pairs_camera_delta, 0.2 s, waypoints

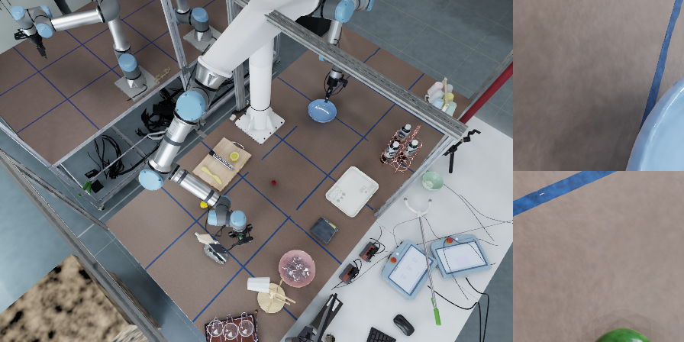R -90 375 1948, 0 45 89, -93 34 -17, 51. L 502 -506 2374, -21 82 53, -33 45 -83, 7. Camera 1939, 0 -45 -89

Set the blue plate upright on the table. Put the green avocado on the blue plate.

R: position x=+1 y=-9 z=-18 grip=-40 | L: position x=+1 y=-19 z=-34 grip=-7
